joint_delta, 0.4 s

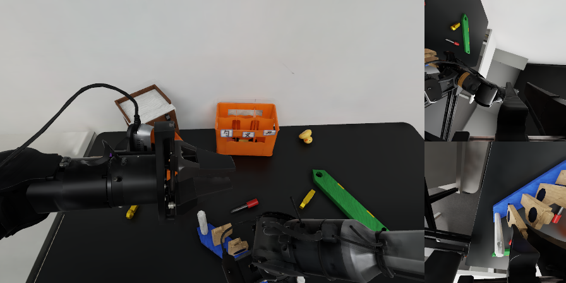R joints 69 98 -54 -11 57 -36, 130 -69 108, 6 -17 -98, 94 33 0, 13. L joints -19 62 -44 -85 60 -8, 181 33 386, 15 -97 -18, 28 -13 95, 28. Camera 27 36 628, 65 3 -76, -1 -100 -4

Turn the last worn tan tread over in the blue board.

R496510511503476501494 L500500500500500500501
